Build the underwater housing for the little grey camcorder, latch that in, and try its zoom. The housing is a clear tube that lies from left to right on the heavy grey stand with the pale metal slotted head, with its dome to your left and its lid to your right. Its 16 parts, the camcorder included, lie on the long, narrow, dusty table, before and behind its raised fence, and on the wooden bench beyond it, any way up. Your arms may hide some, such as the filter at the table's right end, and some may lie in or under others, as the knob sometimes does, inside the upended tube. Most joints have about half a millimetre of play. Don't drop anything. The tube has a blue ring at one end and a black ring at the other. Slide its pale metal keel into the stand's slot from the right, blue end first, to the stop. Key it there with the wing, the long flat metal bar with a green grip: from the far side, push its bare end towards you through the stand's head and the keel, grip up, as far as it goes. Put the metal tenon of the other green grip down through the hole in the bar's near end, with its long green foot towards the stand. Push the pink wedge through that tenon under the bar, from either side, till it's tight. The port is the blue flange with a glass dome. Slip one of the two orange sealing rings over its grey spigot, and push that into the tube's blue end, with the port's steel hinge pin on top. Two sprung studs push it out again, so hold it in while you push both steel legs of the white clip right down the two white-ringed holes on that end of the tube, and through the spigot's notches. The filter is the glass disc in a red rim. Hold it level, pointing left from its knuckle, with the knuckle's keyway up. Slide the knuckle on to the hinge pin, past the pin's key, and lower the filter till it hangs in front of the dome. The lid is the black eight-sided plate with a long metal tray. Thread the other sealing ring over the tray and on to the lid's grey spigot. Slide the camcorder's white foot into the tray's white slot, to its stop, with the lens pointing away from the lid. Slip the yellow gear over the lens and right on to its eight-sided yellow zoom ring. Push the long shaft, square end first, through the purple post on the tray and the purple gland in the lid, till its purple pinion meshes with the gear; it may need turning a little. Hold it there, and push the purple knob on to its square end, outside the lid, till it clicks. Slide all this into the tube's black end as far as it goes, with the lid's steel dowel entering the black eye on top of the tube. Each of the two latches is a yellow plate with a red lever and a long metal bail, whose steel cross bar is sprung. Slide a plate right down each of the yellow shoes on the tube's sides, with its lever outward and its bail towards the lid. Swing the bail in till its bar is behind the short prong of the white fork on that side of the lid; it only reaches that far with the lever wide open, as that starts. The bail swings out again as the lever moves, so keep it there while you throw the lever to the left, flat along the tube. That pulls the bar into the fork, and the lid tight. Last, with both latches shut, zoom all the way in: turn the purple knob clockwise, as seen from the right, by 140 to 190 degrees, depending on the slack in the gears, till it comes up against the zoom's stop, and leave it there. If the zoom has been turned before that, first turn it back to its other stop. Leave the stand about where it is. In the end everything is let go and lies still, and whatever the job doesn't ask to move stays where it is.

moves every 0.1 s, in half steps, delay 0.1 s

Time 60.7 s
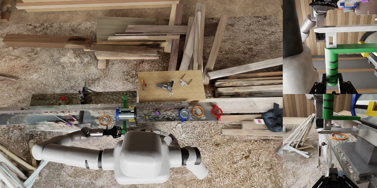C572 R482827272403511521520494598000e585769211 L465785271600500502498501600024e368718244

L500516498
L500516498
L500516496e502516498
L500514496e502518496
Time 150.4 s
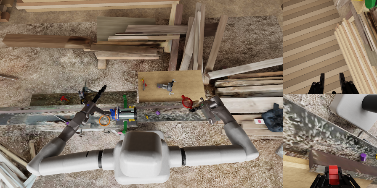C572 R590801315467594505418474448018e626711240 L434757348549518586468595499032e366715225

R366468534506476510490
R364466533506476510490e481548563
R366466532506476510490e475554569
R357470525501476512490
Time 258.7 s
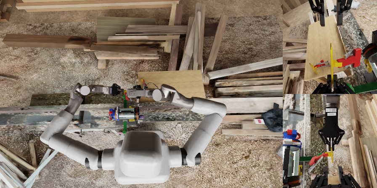C572 R480742334434568532508464593023e599711291 L465762343587548511492536407004e373720261

R467530514
R467534514
R473532513
R480526509
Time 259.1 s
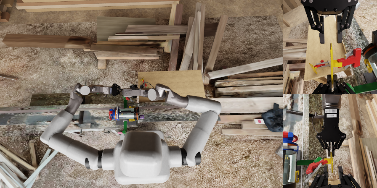C572 R474747336435569532508463593023e594713294 L465762343587548511492536407004e373720261

R490512506498500500478
R496504502498500500478
R500502502500500500490
hold
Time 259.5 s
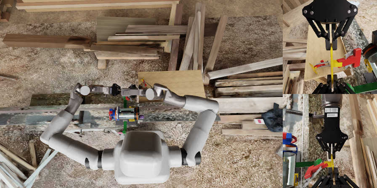C572 R472749337435569532508464593004e592714296 L465762343587548511492536407004e373720261

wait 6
L502500500500500500518
L502500500500500500518
L500500500500500500513
hold
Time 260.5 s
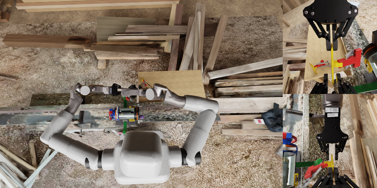C572 R472750337435569532507464593004e592714296 L465762343587548511492536407019e373720261

hold
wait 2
L482490497
L462480494
L454476498
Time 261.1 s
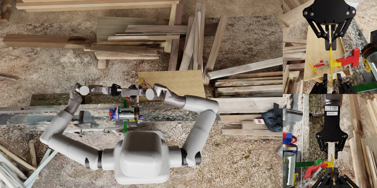C572 R472750337435569532507464593004e592714296 L464761342587548510491535407020e373719260

L456476500
L474486501
L490494504
hold
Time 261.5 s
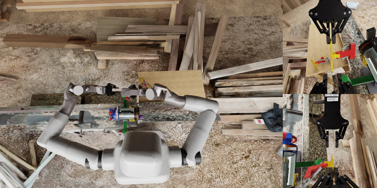C572 R472750337435569532507464593004e592713295 L457757341587548511492536407020e371718257

hold
R518486499498500494498
R538474496496500490497
R559456487495500488498
R569450471489500483497
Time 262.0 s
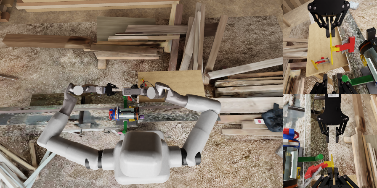C572 R477747336439574529505467594004e594710294 L457757341587548511492536407020e371718257

R556454453483496485497
R539462436479492487497
R514484413472484491497
R495500396468478492497
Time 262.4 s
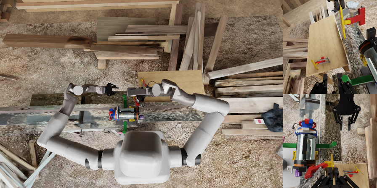C572 R487740323446583513498483599004e598700292 L457757341587548511492536407020e371718257

R475524387468474492497e477484513
R459536386472472495497e465494522
R455552406482482493497
R454560422490490492497
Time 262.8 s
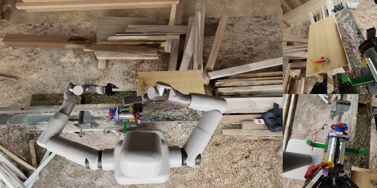C572 R482745302450586487481504598004e592698295 L457757341587548511492536407020e371718257

R460574448501504482497
R465582476507518472497e418484536
R487578485512522459497e401404521
R516574509521526445497
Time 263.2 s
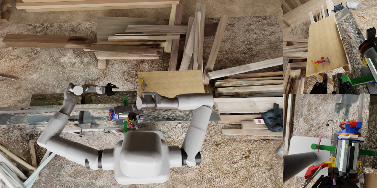C572 R474760292462592489489508599004e579700301 L457757341587548511492536407020e371718257

R519562513518516459497e406406499
R514554509511506477497e438438495
R508526508506500490497
R504506504
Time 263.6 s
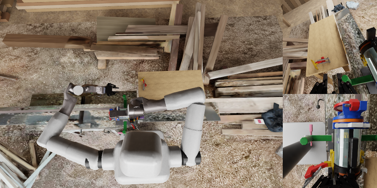C572 R477771293483598499499501600004e564685302 L457757341587548511492536407020e371718257

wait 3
R502502500
R502506500
R504508498e496470490
R502510496e493460486
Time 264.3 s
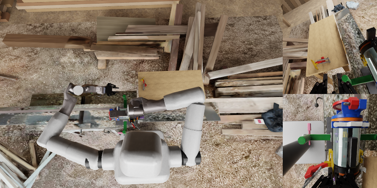C572 R477772294483599500499500600004e564684302 L457757341587548511492536407020e371718257

R506508504
R502508502
R500510498e489470487
R500510498e485464485
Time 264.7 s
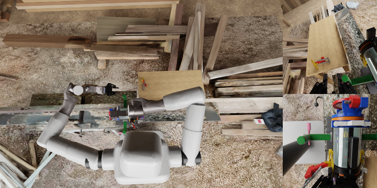C572 R477774294483599500499500600004e562679300 L457757341587548511492536407020e371718257

R504508502
R502508500
R500510500
R500512500e490484494
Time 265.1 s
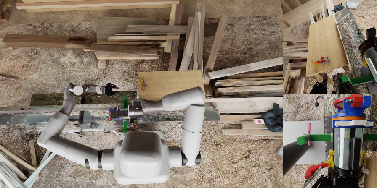C572 R477776294483599500499500600004e560675299 L457757341587548511492536407020e371718257

R500512500e490482492
R502508502
R502508500
R500510500
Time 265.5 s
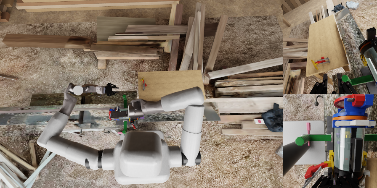C572 R477778294483599500499500600004e558674298 L457757341587548511492536407020e371718257

R500510500
R500510500
R500512500
R500510500
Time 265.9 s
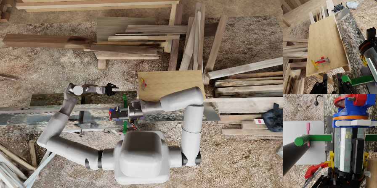C572 R477779294483599500499500600004e558675298 L457757341587548511492536407020e371718257

R500508500
R500508500
R500510500
R500512500
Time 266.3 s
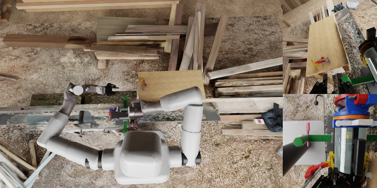C572 R477781294483599500499500600004e558675299 L457757341587548511492536407020e371718257

R500512500
R500500500
R500500500
hold
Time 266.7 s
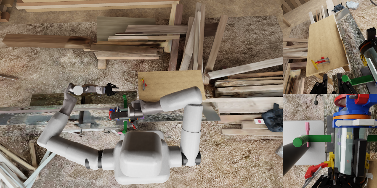C572 R477782294483599500499500600004e557676299 L457757341587548511492536407020e371718257

hold
R500504500
R500508500
R500510500500500502497
R500500500
R500500500
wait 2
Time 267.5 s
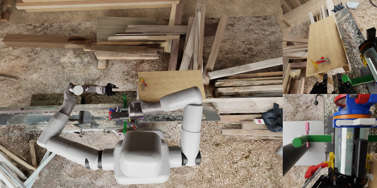C572 R477782294483598500499500600004e558677299 L457757341587548511492536407020e371718257

hold
R500504500
R500508500
R500510500
R500508500
R500508500
R500510500
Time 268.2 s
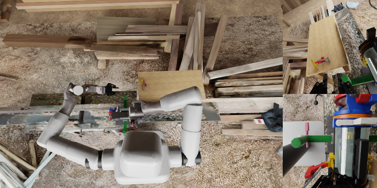C572 R477784294482598500499500600004e558677300 L457757341587548511492536407020e371718257

R500512500
R500512500
R500508500
R500508500
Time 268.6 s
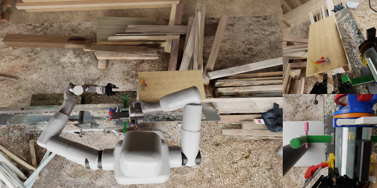C572 R477785294482598500499500600004e557678300 L457757341587548511492536407020e371718257

R500508500
R500508500
R500508500
R500506500e500514506
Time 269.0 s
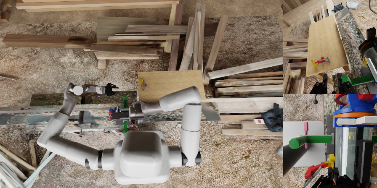C572 R477787294482598500499500600004e557679301 L457757341587548511492536407020e371718257

Re500512504
hold
hold
hold
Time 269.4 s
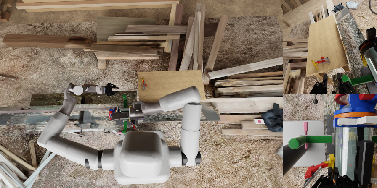C572 R477787294482598500498500600004e557680301 L457757341587548511492536407020e371718257

R500502500500500498514
R500502500500500498507
hold
hold
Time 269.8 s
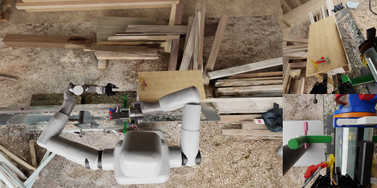C572 R477787294483599500498500600011e557680301 L457757341587548511492536407020e371718257

hold
hold
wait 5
R504474500 L509504478500506504480
R506448500 L520506459502510510480
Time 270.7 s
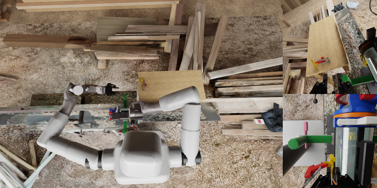C572 R478787293484599500499500600010e558680301 L457757341587548510491536407015e371717257

R508430494499486514500 L530508419503520516491
R513428487497474524500 L533508391503528522500
R526450467494464534490 L528510375505532526500
R530470453494454542490 L520508371507534526500
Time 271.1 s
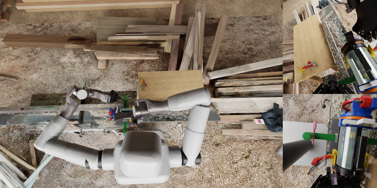C572 R480775291472596495484501599006e570677297 L462759324580560498472535411000e369715253

R539500440490452540500 L514522371505536526500
R535520442488454539500 L514532375505536528500
R535544444488456537500e579578480 L519552391505534526500
R534560450488460535500e561588487 L527568405505532524500
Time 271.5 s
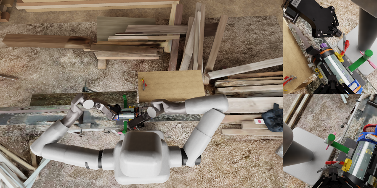C572 R485775280450583476449494586000e591685292 L465765298564575483444530423000e368713249

R524554459489472525500 L532576427501528520500
R517544477493484516500 L537576442499524516500
R509520488496492508500 L530560463499516512500
R506508496 L523542473500512508500
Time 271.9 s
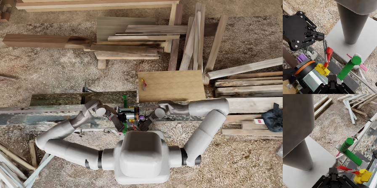C572 R489784273442572461435488575000e598697291 L470780286548584475428522435000e370716255

Re508514496 L513522487500506502500
Re508514496 L506506490
L502502496
hold
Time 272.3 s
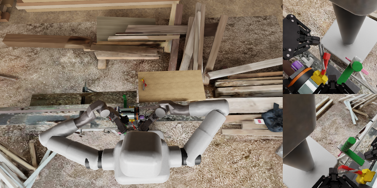C572 R490785273442572461435489575000e598699291 L472784284545585474425521438000e372718258

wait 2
R488514493502498500500
R477530487
R473534479
R475534479
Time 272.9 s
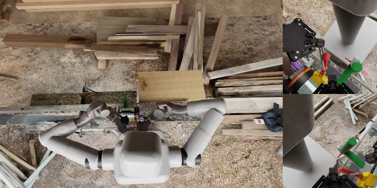C572 R487788272442572461435488575000e596701293 L472784284546585473425521438000e372718258

R490522490e494526506
R506510500e510518494 Le500484506
R519500517 Le500482508
R531498528
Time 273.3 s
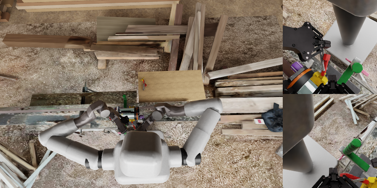C572 R486792271443572460434488574000e595705294 L472784283546585473425521438000e372717259

R534500544 L516498501
R532500552 L532498500
R522500551e517506487 L546498498
R512500549e510510492 L550500498
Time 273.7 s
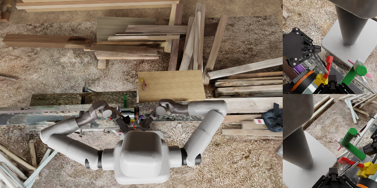C572 R492792278443572460434488574000e599704291 L477784283546585473425521437000e374717263

R502500536 L548506496502500500500
R501500526 L540512496e524500541
R500500510 L528518491e519498531
L516524493
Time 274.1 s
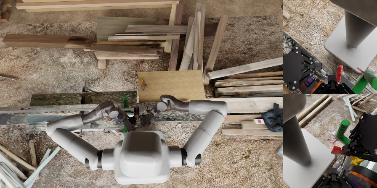C572 R494792285443572461434488575000e600705290 L486786283546585474425522437000e378719271

L514530493
L517534489
L512524493
L506514496
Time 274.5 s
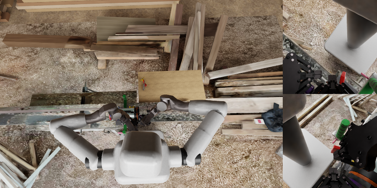C572 R494792285443572461434488574000e599705291 L489792281546585474425522438000e380720273

R496498502 L492506490494500502500
R494498502 L483502479488500501500
R492500502 L473502481486498499500
R490500502 L467502482486498501500
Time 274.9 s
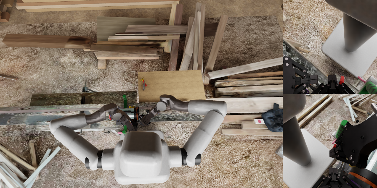C572 R493792285443572460434488574000e599705291 L488792278546584470424518437000e380721273

R488500501 L460502490492498502500
R488500499 L458502496496500500500
R492500500 L456502502500500502500
R494500500 L454502508
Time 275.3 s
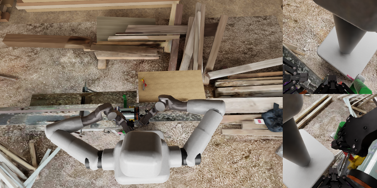C572 R491792285443572461434488574000e597706292 L480793276546582465424515436000e376719266

R496500496 L455500520508498500500
R498500490 L458502530512498501500
R508488494 L471500525508498500500
R518478501 L481500521506498502500
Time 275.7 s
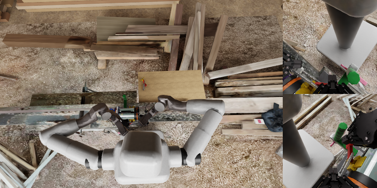C572 R490791284443572461434488574000e597705292 L472793278546583469424518437000e372717260

R523472511 L483500521506498502500
R521472513e527494477 L485500523506498500500
R514482509e519502485 L491500518
R504494502 L495500512e500490504
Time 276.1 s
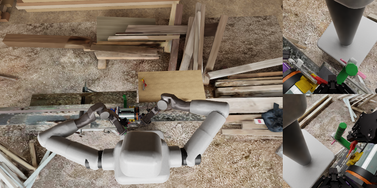C572 R494787286443572461434488574000e601704289 L470793281546584471424520438000e371716258

R502500494 L498498508e500490504
R502500496 L498500504
R502500496
hold
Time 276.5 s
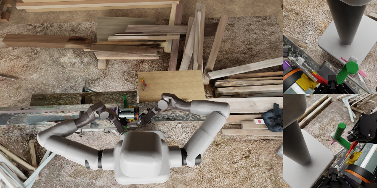C572 R494786286442572461434488575000e602704289 L469793282546585472425520437000e371715258

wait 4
L498500506
L498500508502500500500
L498500510
L498498508
L498498510502500500500
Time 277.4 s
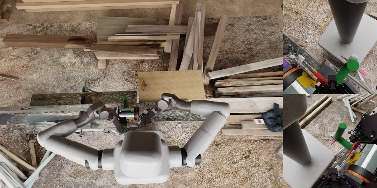C572 R494786286443572461434488574000e602704289 L469793283546585473425520437000e371715258

L498498510
L498498508
L500498506
L500498506
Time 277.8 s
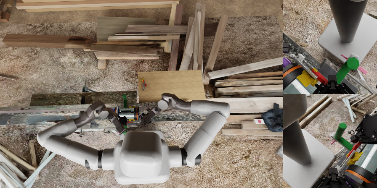C572 R494786286443572461434488574000e602704289 L468793284545585473425521438000e371715258

L500498506
L500500506
L500500506
L500498506
L500500500
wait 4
R511492519506502494522 L494490498
R524484537510504490522 L490482494
R536480574521506481516 L486460505
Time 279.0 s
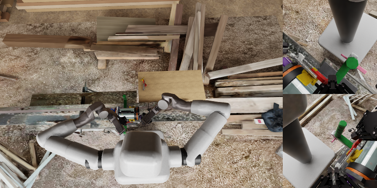C572 R496786288444574463435489575012e602703288 L468792284545585474425521437000e371714257

R545484604527508471500 L481442517502500500500
R536492626530510469500e477478517 L482418543512498501500
R526502631528510467500e460490530 L485404557516498501500
R504508628523508471500 L484406575520498503500
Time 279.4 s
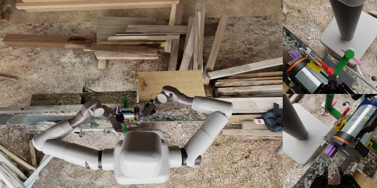C572 R505784309461590481437489577022e599697289 L464779288545586477425522437000e370711254

R490510628525506473500 L480414585520496505500
R482508631527504477500 L476438589520498507500
R476506629527502481500e424510540 L471462593520500509500
R476506629529502483500e430520535 L465492594517498513500
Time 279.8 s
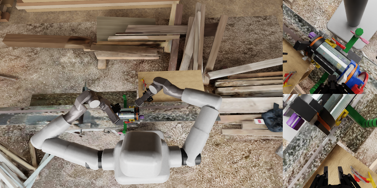C572 R504786336478598500438486577022e585695298 L459765306541590490425527439000e371707257

R472508623529502489500 L463512596515498517500
R484510625531500489500 L466532580513500519500e518482539
R496514628531498487500 L469544567513500519500e516480533
R505522610529496487500 L474540543509500514500
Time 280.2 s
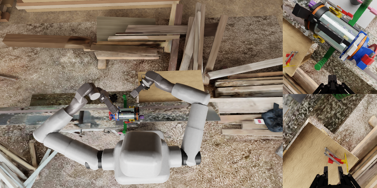C572 R501788363487597522436475572022e572698303 L451768325530595502423526441000e374705264

R510528593527496489500e463538510 L485532525504502510500
R509528563518496491500e476538507 L494518510
R502524538510496494500 L500508500
R497512518504496496500 Le502480500
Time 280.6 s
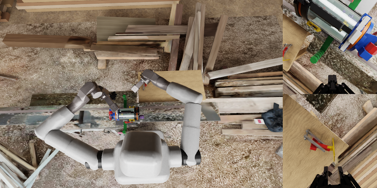C572 R503792380494592538431468566022e565703305 L448773330524597506422523442000e375704267

R500506506 L502502498e502480500
hold
hold
L502500496
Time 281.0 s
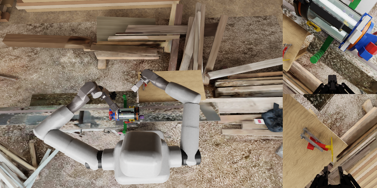C572 R503793382494592539431468565022e564704306 L448773330524597506422523442000e375702267

L502500496
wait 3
R500516508
R499530518
R499544520
R497550520
